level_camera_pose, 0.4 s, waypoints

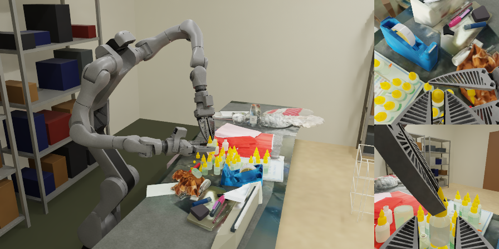R 113 712 1632, 91 17 39, 39 0 -92, 59. L 111 670 1635, 16 86 -48, -95 0 -32, 19. Camera 850, 0 34 94, 100 0 0
R528678658591517539539500408059 L528667659516586452405500468019

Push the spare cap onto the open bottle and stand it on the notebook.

R528679657591517538538500408062 L528667659516586452405500468000
